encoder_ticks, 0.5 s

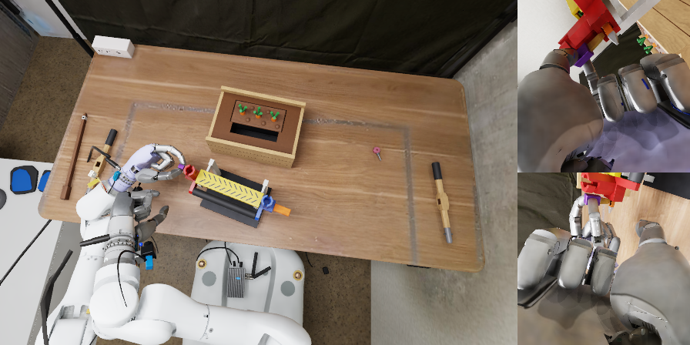R joints -33 13 -68 -103 -123 17 78, 427 213 206, 57 -52 -63, -77 -61 -19, 30, tips -63 -140 230, -59 -179 231, -30 -142 132, -10 -145 128, 10 -152 121. L joints 44 25 3 -57 -32 -41 -55, 517 171 216, -23 -97 -1, 97 -23 -3, 8, tips -50 164 211, -51 182 214, -24 158 120, -4 160 116, 15 166 107. Camera 337 -46 882, 26 2 -96, 8 -100 0
1675,2197,1278,872,644,2240,2933,30,-63,-140,230,-59,-179,231,-30,-142,132,-10,-145,128,10,-152,121,2552,2331,2080,1394,1687,1587,1423,8,-50,164,211,-51,182,214,-24,158,120,-4,160,116,15,166,107

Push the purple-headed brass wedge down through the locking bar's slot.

1655,2210,1291,884,626,2253,2931,32,-63,-140,230,-59,-179,231,-30,-142,132,-9,-145,128,10,-152,121,2529,2320,2080,1438,1675,1554,1392,0,-50,164,211,-51,182,214,-24,158,120,-4,160,116,15,166,107
